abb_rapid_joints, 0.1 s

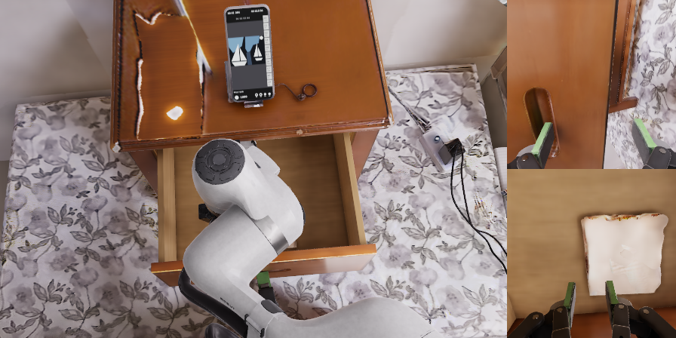R joints 2 -5 39 -112 2 108 39, 402 48 356, 2 -1 -100, 5 -100 1, 34. L joints -18 -43 -58 -159 49 133 -26, 285 4 305, 92 18 -35, -34 -7 -94, 86. Camera 147 -17 1348, 34 4 -94, -1 -100 -4
T_ROB_R: MoveAbsJ [1.9,-5.2,39.2,-111.9,2.3,108.2,39.4], vmax, fine, tool0;
T_ROB_R: g_MoveTo 34.1;
T_ROB_L: MoveAbsJ [-18.0,-43.2,-58.5,-159.2,48.7,133.4,-25.5], vmax, fine, tool0;
T_ROB_L: g_MoveTo 85.5;

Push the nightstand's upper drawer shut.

T_ROB_R: MoveAbsJ [0.9,-8.7,36.5,-106.9,4.9,99.5,35.4], vmax, fine, tool0;
T_ROB_R: g_MoveTo 34.8;
